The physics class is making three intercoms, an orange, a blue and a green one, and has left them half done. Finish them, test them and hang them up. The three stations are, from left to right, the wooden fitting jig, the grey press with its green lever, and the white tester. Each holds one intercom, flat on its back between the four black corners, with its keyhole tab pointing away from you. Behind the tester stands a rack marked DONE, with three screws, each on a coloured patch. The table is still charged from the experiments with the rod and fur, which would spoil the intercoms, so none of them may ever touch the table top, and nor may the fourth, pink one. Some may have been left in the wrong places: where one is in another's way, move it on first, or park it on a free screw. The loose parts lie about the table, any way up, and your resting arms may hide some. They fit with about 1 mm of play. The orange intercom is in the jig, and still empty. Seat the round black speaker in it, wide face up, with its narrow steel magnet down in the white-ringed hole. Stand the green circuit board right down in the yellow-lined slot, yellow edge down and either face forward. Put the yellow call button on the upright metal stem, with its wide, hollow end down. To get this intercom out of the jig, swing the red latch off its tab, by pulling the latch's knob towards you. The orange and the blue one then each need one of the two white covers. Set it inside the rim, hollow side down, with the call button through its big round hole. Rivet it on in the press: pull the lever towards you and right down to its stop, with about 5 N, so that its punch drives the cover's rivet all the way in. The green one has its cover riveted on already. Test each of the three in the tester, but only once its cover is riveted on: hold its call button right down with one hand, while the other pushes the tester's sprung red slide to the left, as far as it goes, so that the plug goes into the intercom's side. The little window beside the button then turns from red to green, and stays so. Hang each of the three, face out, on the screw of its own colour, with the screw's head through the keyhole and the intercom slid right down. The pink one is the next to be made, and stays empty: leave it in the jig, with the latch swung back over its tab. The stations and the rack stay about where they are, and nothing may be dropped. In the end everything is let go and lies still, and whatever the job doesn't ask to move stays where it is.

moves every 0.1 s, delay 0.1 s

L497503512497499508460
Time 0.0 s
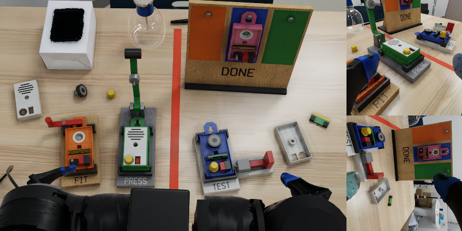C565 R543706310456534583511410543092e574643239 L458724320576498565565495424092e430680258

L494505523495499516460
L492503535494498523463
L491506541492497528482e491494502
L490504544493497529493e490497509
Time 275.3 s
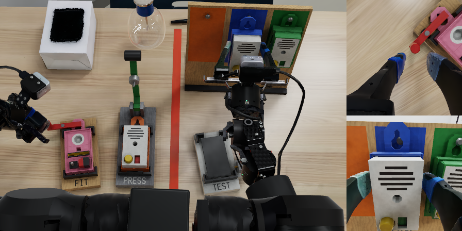C565 R534701389505493600600499495060e543689287 L426735357527591531577499437027e412664292

hold
R501498503501500501490
R503498506
R502499504
R501500504
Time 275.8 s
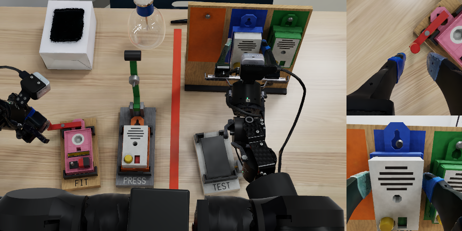C565 R535700390505492600600499495060e543688288 L426735357527591531577499437027e412664292

R500502505
R500501506
R500501506
R500502506
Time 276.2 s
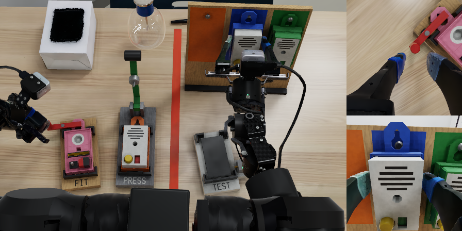C565 R535700392505492600600499495060e543688290 L426735357527591531577499437027e412664292

R500502507
R500502507
R500501507
R500500504
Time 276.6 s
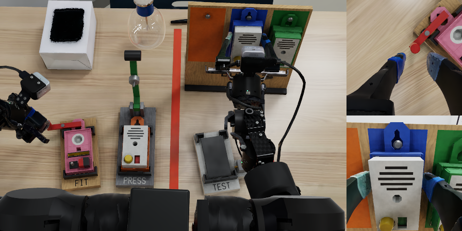C565 R535701394505492600600500495060e542687292 L426735357527591531577499437027e412664292

hold
hold
hold
R500504499
R500506499499501501490
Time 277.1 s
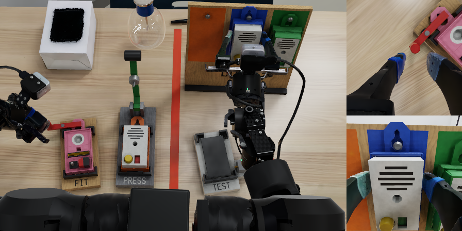C565 R535701395505492600600500495060e542687293 L426735357527591531577499437027e412664292

R500507499
R500506499
R501507499
R500507499
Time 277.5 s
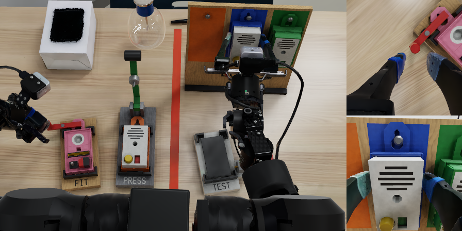C565 R535703395505492600600500495060e541687294 L426735357527591531577499437027e412664292

R500507499
R499509499
R499507499
R499504499e504499501
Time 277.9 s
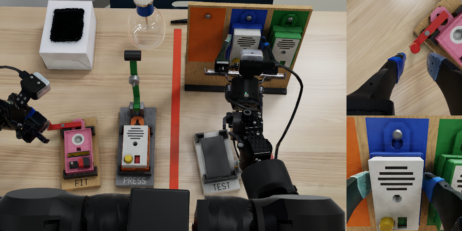C565 R535704395506491599600500494060e541687294 L426735357527591531577499437027e412664292

R500503499e505499501
R499503500
R500503500
R500502500
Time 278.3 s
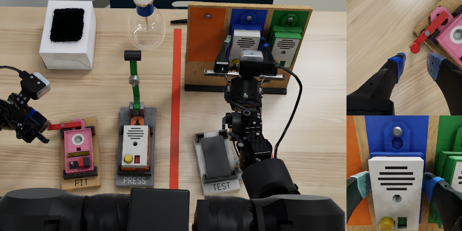C565 R535705395506492599600502494060e541687295 L426735357527591531577499437027e412664292

hold
R500502500
R500502500
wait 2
R500501500500500500514 L516498495503494499540
R500501500500500500512 L532495489507487498540
R500500500500500500510 L553496476507485496532
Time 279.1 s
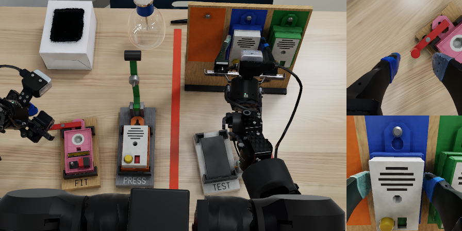C565 R535705395506492599600501494066e541687295 L429733358524589538583502444050e412664290

L560498470507482495513
R500501485 L568502468508482494500
R501501472 L571507469509481493500
R501503462 L574513469509482492500
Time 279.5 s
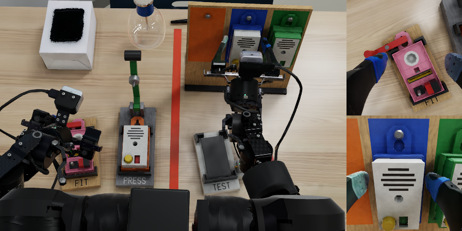C565 R535704392506491599600501494071e542687292 L449731351511581558596507472072e414669280

R500500460 L574515470509482491500
R499498475 L562514477507485492500e561543467
R500499491 L551513481504488493500e565532461
R501498499 L526512488500492495500
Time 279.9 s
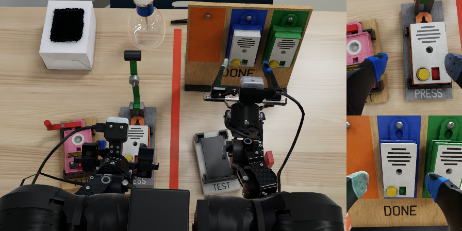C565 R534705381506492600600501494071e545689280 L472734344502570571600503495072e430684272

L513511493497497496500
L501505500e511502493
L501502501e509502493
L502502498
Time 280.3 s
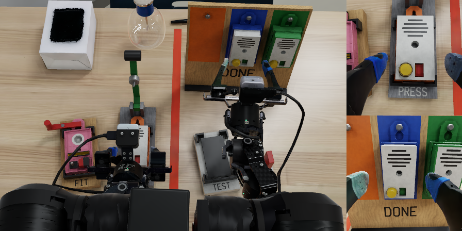C565 R534705381506492600600501494071e545689280 L476736342500570571600499500072e440687266

L502503497
L501502498
L501502498
L501501498
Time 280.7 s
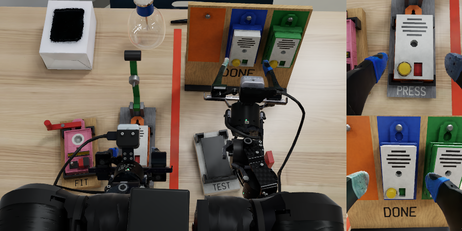C565 R534704381506492599600501494071e545689280 L477737342501571571600499500072e441688265

L500501499
hold
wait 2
L500507502
L499513504
